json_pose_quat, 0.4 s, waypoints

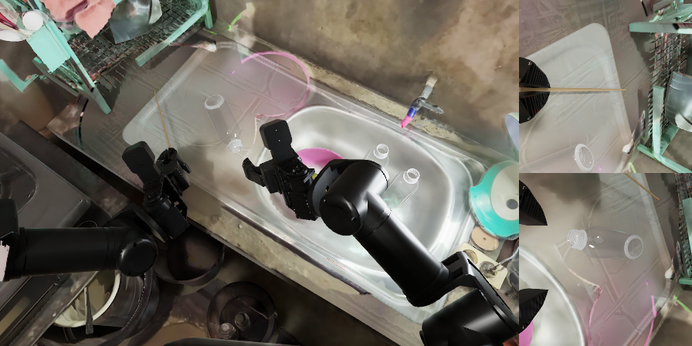R 550 -10 213, 66 34 -67, 46 -89 0, 67. L 569 216 182, 83 17 -53, 35 -90 25, 3. Camera 136 -13 986, 43 1 -90, 2 -100 0
{"right": {"position": [0.550, -0.010, 0.213], "rotation": [0.098, -0.887, -0.216, -0.395], "gripper": 0.067}, "left": {"position": [0.569, 0.216, 0.182], "rotation": [0.024, 0.847, 0.220, 0.484], "gripper": 0.003}}

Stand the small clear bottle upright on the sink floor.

{"right": {"position": [0.567, 0.019, 0.205], "rotation": [0.091, -0.891, -0.201, -0.398], "gripper": 0.066}, "left": {"position": [0.585, 0.227, 0.157], "rotation": [0.008, 0.843, 0.199, 0.500], "gripper": 0.000}}
